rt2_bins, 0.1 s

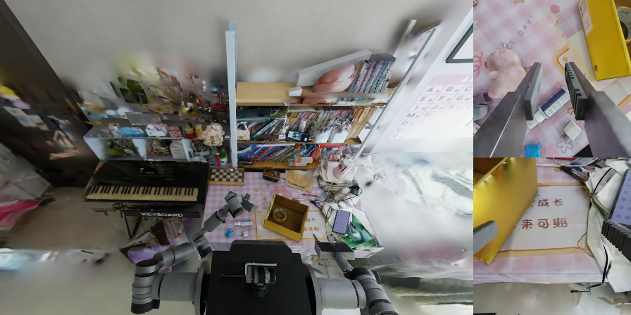R 314 -412 129, 78 -3 -62, -1 -100 3, 92. L 472 9 184, 38 -32 -87, -57 -82 5, 20. Camera -112 44 1203, 70 4 -72, 4 -100 -2

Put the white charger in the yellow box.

0 128 128 128 128 128 128 0 133 181 122 132 130 159 198
